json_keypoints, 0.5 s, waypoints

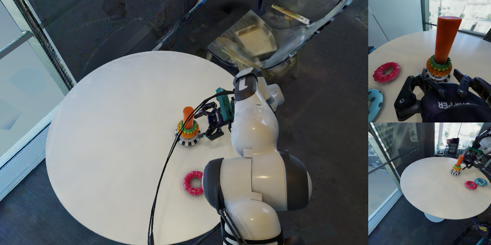R 665 -90 70, 11 86 -49, 99 -13 0, 88. Camera 164 99 1013, 49 -14 -86, -27 -96 0
{"arm": {"points": [652.4, -193.6, 129.2, 612.1, -83.1, 70.3, 718.8, -96.9, 69.7]}}

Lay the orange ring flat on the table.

{"arm": {"points": [657.0, -174.9, 126.0, 616.5, -64.8, 66.7, 723.2, -78.4, 66.0]}}
